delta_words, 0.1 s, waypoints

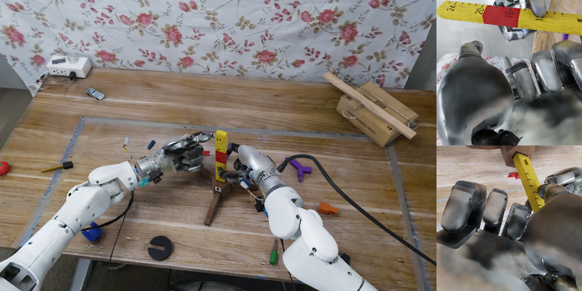R 4 741 490, -80 50 33, -38 0 -93, 10, tips 34 -149 240, 32 -167 240, 29 -143 144, 51 -138 138, 63 -148 117. L -16 689 536, 87 -46 -20, 47 63 61, 41, tips -46 144 231, -44 195 230, -14 157 133, 6 159 130, 23 168 117. Camera 891, 0 80 60, 100 0 0

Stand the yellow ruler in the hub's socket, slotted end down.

R right 1 down 4 tipaway 0 close 10t500500500i500500500 L right 0 tipaway 1 open 2t500500500i500500500m500500500r500500500
